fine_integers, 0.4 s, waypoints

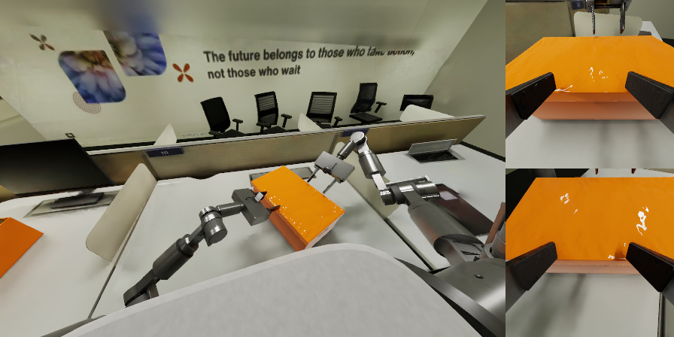R 469 -469 195, -24 70 -67, 95 32 -1, 92. L 448 -201 194, 29 -86 -43, -95 -32 0, 93. Base. Head -14 40. Camera 58 -17 756, 74 -19 -65, -26 -96 -2
46902,-46930,19471,-13963,-19365,-6113,9164,44771,-20115,19417,18113,-13059,11440,9290,0,0,0,-2482,6995

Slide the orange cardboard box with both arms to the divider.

46694,-49682,16455,-13086,-20128,-8181,9250,40915,-18397,16219,18099,-12997,11375,9374,28,0,23,-2430,6829
